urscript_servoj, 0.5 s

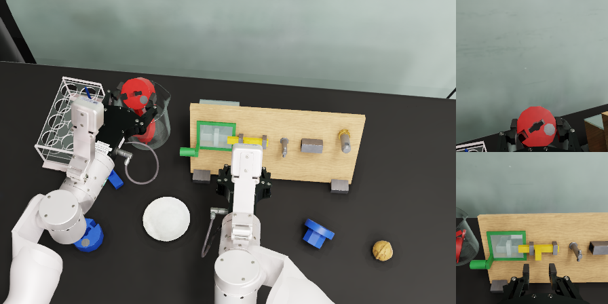R joints 71 16 -105 -81 97 -11 -62, 599 -5 123, 91 5 -42, 5 -100 -1, 28. L joints -33 19 31 -58 -29 -4 -1, 703 203 136, 97 -24 -10, -24 -97 -1, 54. Camera 192 -28 1007, 44 6 -90, 13 -99 0
servoj([1.2466, 0.2819, -1.8308, -1.4122, 1.6887, -0.1981, -1.0801]) # right
rq_move(156) # right
servoj([-0.5825, 0.3373, 0.5406, -1.0115, -0.4997, -0.0724, -0.0229]) # left
rq_move(62) # left

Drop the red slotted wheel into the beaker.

rq_move(155) # right
servoj([-0.5873, 0.3337, 0.5422, -1.0105, -0.4977, -0.0773, -0.0237]) # left
rq_move(77) # left
